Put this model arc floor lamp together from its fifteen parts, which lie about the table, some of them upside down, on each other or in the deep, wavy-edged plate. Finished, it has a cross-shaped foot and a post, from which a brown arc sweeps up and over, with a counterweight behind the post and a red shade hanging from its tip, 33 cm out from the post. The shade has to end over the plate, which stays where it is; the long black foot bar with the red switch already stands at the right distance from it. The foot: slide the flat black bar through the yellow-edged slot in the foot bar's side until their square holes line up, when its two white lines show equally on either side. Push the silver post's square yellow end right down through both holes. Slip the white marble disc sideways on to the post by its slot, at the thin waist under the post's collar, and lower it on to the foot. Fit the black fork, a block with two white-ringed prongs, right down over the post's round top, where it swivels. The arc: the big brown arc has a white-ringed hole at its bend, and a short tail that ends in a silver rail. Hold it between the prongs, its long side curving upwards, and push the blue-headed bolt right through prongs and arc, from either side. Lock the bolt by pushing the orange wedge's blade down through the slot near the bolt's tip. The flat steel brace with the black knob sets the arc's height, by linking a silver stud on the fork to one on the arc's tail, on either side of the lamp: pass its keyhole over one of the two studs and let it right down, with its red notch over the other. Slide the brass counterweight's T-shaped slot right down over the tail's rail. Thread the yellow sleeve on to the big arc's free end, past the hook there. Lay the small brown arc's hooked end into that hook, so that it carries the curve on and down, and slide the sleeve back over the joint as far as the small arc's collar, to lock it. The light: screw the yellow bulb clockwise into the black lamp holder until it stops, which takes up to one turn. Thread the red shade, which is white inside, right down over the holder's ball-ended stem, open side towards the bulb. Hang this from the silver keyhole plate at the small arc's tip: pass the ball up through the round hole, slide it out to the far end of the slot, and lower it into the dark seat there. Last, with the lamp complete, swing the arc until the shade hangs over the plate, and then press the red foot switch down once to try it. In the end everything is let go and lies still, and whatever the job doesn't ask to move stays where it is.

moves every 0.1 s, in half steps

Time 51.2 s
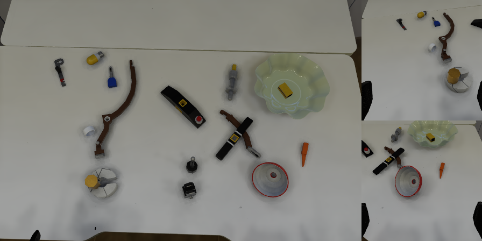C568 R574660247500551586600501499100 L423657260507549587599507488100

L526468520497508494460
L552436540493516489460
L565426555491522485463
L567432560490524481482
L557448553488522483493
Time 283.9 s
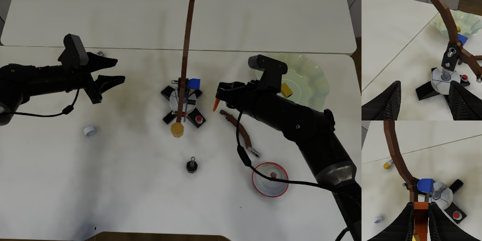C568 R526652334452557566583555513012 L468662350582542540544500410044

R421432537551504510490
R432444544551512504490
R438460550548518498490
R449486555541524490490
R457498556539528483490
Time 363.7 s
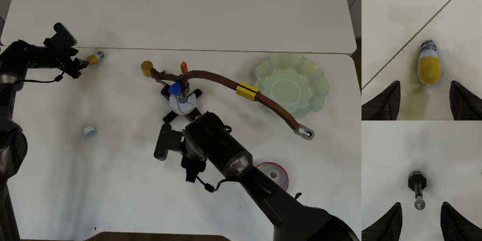C568 R512689304494600508524493597035 L428705387539577550566514426045

L510494495
L508494497
L504494498
L502496500
L500496500
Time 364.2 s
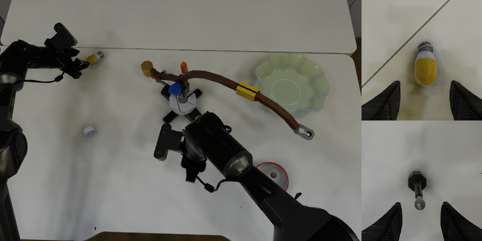C568 R512689304494600508524493597035 L429705387541577549566513426045

L500496502
L500496502
hold
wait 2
L509514509
L515526515
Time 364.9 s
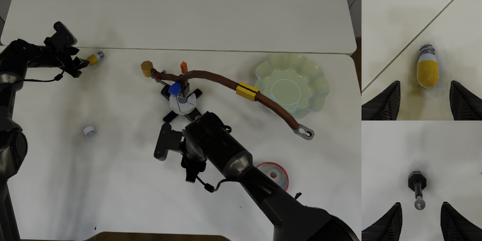C568 R512689304494600508524493597035 L429704388541576551566514426045

L515532513
L521540510
L519540510
L517536509
L515534507
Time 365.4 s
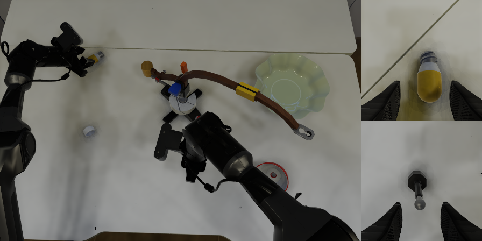C568 R512689304494600508524493597035 L432709391541576551566514426045

L512530505
L512528503
L510528503
L510530505
L510528503496502500500
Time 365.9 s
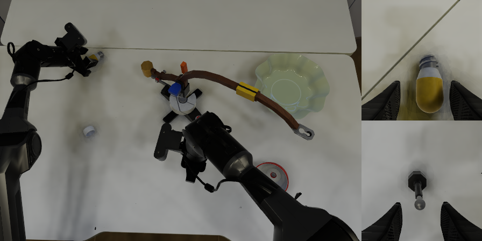C568 R512689304494600508524493597035 L434711393542576551566514426045

L508524497
L506518495
L504516496
L504516496
L504516496
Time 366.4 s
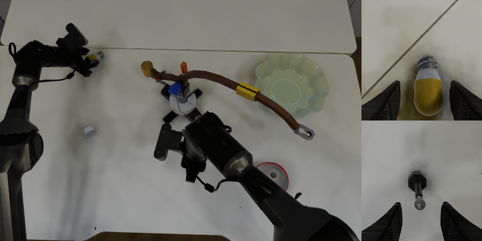C568 R512689304494600508524493597035 L434712393542576550565513425045

L504514496
L502512498
L500508498
L500504500
L500498500
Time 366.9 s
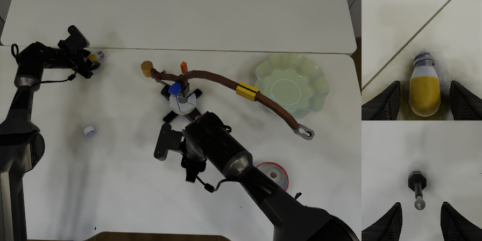C568 R512689304494600508524493597035 L434714392542577549565512425045

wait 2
L500498500502500500495
L500498500502500500495
L500494504502500500494
L501488508504498500494
L501488508504498500494
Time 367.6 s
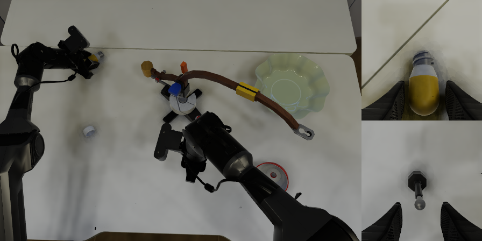C568 R512689304494600508524493597035 L434715392542577548565512425036

L500496502502500500494
L500498502502500500494
L500498500500500500494
L500500500500500500494
L500500500500500500494
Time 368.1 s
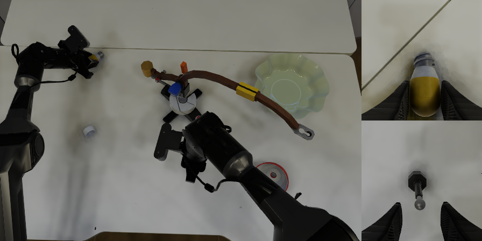C568 R512689304494600508524493597035 L435714392542577549565512425028

L498500500500500500495
L500500500500500500495
L500488500500500500507
L500478500
L500456500
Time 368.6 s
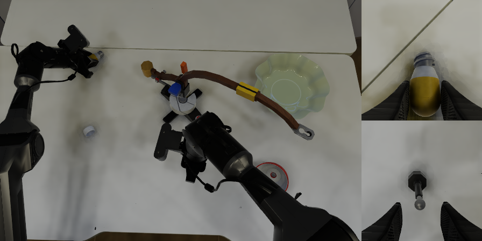C568 R512689304494600508524493597035 L435714392542576549565513425028

L500438498
L500452496
L498474496
L497494494
L497502494
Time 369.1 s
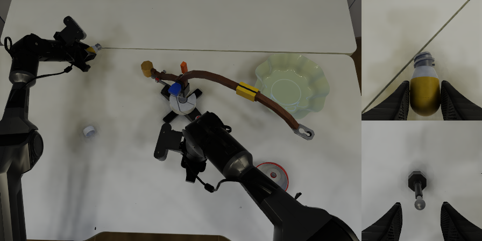C568 R512689304494600508524493597035 L435705393542575550565514425028

L497506494
L497506494
L498504496
hold
hold
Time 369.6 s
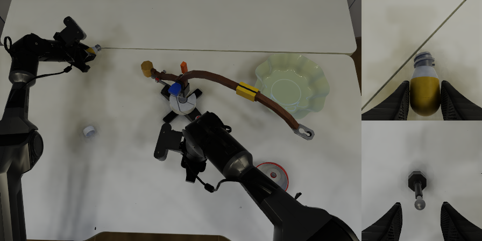C568 R512689304494600508524493597035 L435705392542576549565513425028

hold
L500504500
L500504500
hold
hold
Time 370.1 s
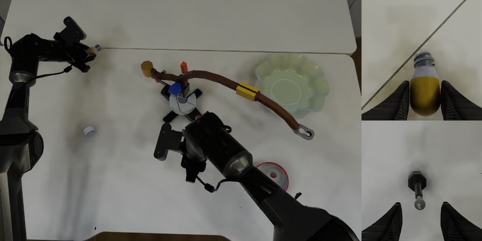C568 R512689304494600508524493597035 L435706392542577549565513425028

hold
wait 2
R500520500498498498500
R500538500494498497500
R500536500494498495500
R502536500494500495500
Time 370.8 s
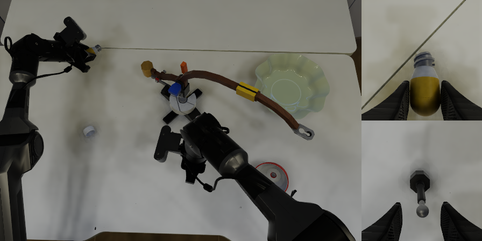C568 R512694304497600505524496597035 L435706392542577549565513425028

R500530500
R500528502496500496500
R500526502
R500522502
R498518502498500498500
